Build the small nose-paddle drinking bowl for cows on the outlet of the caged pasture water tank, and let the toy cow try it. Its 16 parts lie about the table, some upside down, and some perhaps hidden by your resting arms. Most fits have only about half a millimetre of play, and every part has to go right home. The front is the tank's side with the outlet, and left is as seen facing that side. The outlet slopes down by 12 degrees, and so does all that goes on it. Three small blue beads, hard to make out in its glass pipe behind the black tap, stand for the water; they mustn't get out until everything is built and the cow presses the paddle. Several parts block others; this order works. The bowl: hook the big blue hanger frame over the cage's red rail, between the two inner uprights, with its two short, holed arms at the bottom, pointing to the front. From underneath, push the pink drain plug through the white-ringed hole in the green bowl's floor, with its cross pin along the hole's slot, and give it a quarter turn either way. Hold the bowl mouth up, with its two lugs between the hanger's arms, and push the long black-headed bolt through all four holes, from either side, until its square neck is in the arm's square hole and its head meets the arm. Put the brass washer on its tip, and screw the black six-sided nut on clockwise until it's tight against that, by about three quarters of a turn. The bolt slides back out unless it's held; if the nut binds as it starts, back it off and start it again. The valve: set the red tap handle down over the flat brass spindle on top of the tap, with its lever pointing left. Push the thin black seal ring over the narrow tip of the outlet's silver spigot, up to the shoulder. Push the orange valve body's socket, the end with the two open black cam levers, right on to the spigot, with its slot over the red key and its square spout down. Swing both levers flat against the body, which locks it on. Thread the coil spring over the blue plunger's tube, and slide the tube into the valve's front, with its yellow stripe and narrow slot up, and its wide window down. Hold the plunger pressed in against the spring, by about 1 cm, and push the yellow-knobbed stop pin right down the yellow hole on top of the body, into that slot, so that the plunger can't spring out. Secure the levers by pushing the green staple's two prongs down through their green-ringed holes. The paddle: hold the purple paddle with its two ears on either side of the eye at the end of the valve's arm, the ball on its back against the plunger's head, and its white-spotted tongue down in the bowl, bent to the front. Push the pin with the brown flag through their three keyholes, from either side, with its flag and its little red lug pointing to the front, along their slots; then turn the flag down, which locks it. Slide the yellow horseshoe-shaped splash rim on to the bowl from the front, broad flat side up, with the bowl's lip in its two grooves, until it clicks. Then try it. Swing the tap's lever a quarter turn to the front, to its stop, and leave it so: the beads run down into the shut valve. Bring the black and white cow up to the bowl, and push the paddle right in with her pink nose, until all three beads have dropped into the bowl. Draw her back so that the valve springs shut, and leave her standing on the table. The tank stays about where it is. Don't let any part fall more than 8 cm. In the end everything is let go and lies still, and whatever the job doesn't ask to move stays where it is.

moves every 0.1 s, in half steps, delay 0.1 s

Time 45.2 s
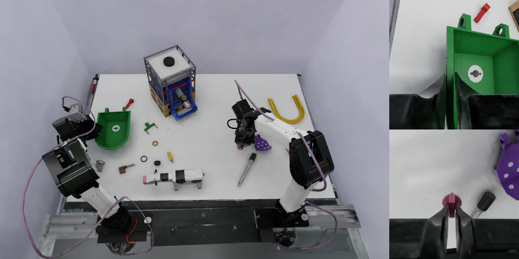C559 R559732373504596528598502481007 L401728395512547588593464507010

hold
R500506498
R500506498
R500506498
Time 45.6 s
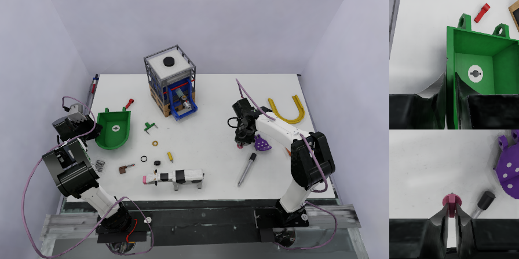C559 R559731373504596529598502481007 L401728395512547588593464507010

R500506498
R500506498
R500506498
R500506498
R500506498
R500506498
R500506498 L526492488495500487491
R500506500 L554484478490502472491
R500506500 L579476466483502459491
R500504500 L595466456479502453491
L604460450478502448491
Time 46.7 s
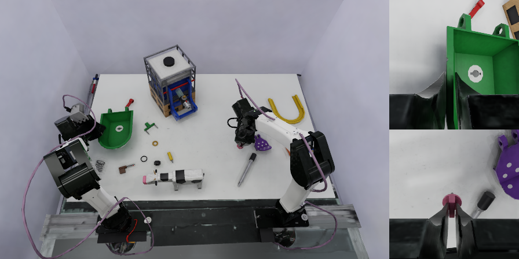C559 R559732373504596528598501481007 L407726393517550585588453510010

L607466448476502446491
L584484453478502456491
L585490450474502455491
L588490446471502453491
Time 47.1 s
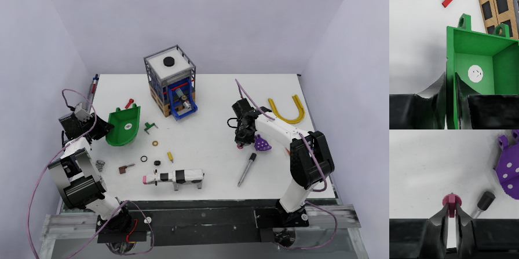C559 R559732373504596528598501481007 L418721389525552582578439515010

L575492453477504460491
L583482449476506458491
L588480446472504455491
L577486452475504462491
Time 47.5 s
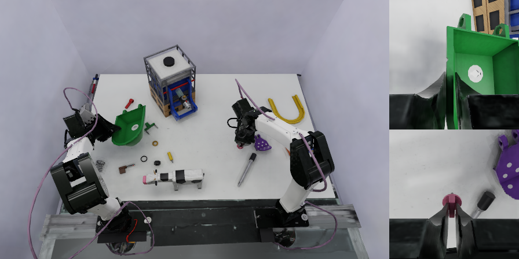C559 R559732373504596528598501481007 L427719385533556576568430522010

L585478450473506461491
L587476448470504457491
L572480453473504463491
L579472452471506461491
